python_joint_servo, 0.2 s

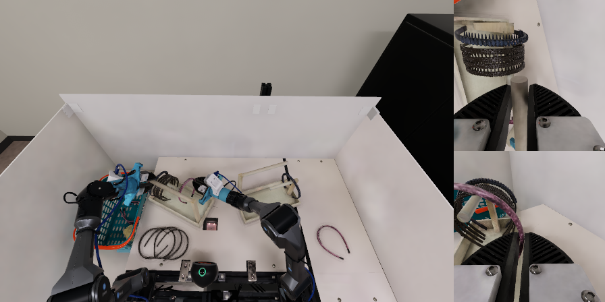R joints 34 115 -59 -36 -43 23, 394 106 133, 50 84 -23, 86 -52 -1, 5. L joints 17 71 -63 -35 57 -34, 334 274 242, 63 -31 -72, 64 -31 70, 17. Camera -61 -38 923, 64 0 -77, 1 -100 1
right.servo_j([0.600, 2.014, -1.035, -0.621, -0.747, 0.397])
right.gripper.move(0.005)
left.servo_j([0.293, 1.236, -1.101, -0.619, 1.003, -0.597])
left.gripper.move(0.017)

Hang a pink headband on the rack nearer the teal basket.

right.servo_j([0.603, 2.078, -1.051, -0.630, -0.832, 0.346])
right.gripper.move(0.000)
left.gripper.move(0.000)
